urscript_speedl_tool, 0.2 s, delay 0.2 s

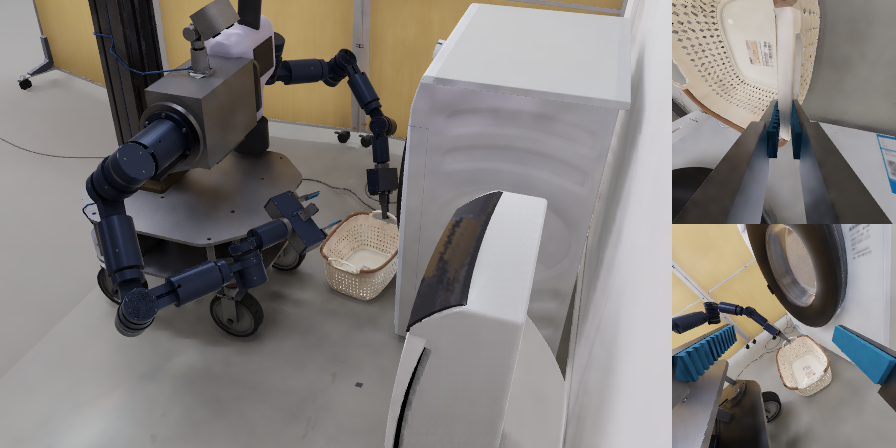R -27 974 1497, 64 15 76, 59 53 -60, 92. L 169 1252 1884, 8 85 -52, 47 43 77, 9. Camera 1426, 0 56 83, 100 0 0

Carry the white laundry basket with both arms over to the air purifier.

speedl(in_tool([0.000, 0.000, 0.000, 0.00, 0.00, 0.00]), a=5) # right
rq_move(2) # right
speedl(in_tool([0.030, -0.001, -0.012, -0.07, -0.08, -0.23]), a=5) # left
rq_move(255) # left
